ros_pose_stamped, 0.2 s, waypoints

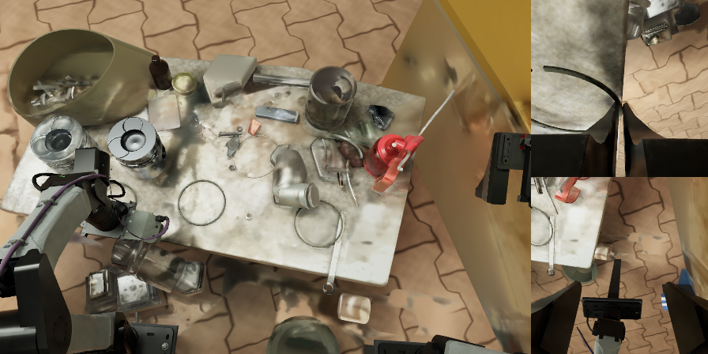R 274 -344 305, 44 3 -90, 2 -100 -3, 87. L 233 388 25, -3 0 -100, -99 10 3, 4. Camera 45 36 888, 36 1 -93, 7 -100 2
right_pose: {position: {x: 0.2737, y: -0.3438, z: 0.3048}, orientation: {x: -0.974, y: -0.007, z: -0.226, w: 0.016}}
right_gripper: {position: 0.0870}
left_pose: {position: {x: 0.2330, y: 0.3881, z: 0.0250}, orientation: {x: 0.671, y: -0.741, z: -0.009, w: 0.011}}
left_gripper: {position: 0.0044}

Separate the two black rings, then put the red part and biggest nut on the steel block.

left_pose: {position: {x: 0.2409, y: 0.3924, z: 0.0150}, orientation: {x: 0.674, y: -0.739, z: -0.004, w: 0.005}}
left_gripper: {position: 0.0000}
